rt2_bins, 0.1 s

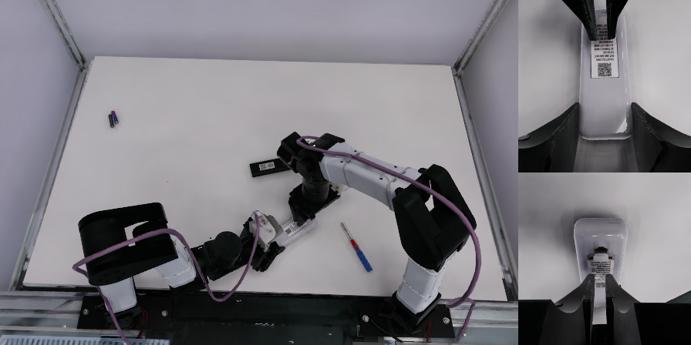R 218 -81 45, -1 -6 -100, -79 -61 4, 12. L 172 -22 19, 54 -78 -32, -82 -57 -1, 46. Camera -163 6 945, 49 1 -87, 2 -100 0

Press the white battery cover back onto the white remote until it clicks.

0 128 128 125 128 128 128 223 128 128 128 128 128 128 170
